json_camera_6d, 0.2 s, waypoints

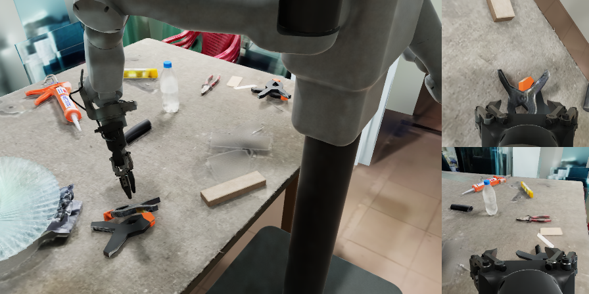R 287 -341 1430, -79 36 49, 25 -54 80, 89. L -232 122 1048, 27 96 8, 10 5 -99, 89. Camera 772, 0 -82 -58
{"right": {"position": [0.287, -0.341, 1.430], "rotation": [-0.553, -0.763, -0.336, 0.254, -0.539, 0.803], "gripper": 0.089}, "left": {"position": [-0.232, 0.122, 1.048], "rotation": [0.958, -0.276, 0.082, 0.100, 0.053, -0.994], "gripper": 0.089}}

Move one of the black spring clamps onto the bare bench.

{"right": {"position": [0.287, -0.341, 1.430], "rotation": [-0.553, -0.763, -0.336, 0.254, -0.539, 0.803], "gripper": 0.089}, "left": {"position": [-0.236, 0.122, 1.052], "rotation": [0.953, -0.292, 0.076, 0.080, 0.001, -0.997], "gripper": 0.089}}
